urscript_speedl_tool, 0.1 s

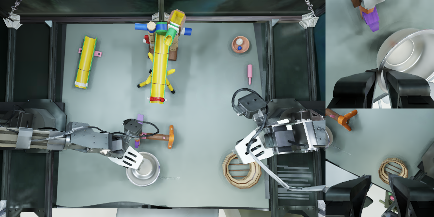R 225 591 -60, -13 98 -16, 89 18 41, 27. L -119 787 -134, 17 92 -36, 87 -31 -37, 5. Camera 854, 0 100 7, 100 0 0

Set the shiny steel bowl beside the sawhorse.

speedl(in_tool([0.000, 0.000, 0.000, 0.00, 0.00, 0.00]), a=5) # right
rq_move(139) # right
speedl(in_tool([0.015, 0.026, 0.016, -0.07, 0.02, -0.08]), a=5) # left
rq_move(255) # left
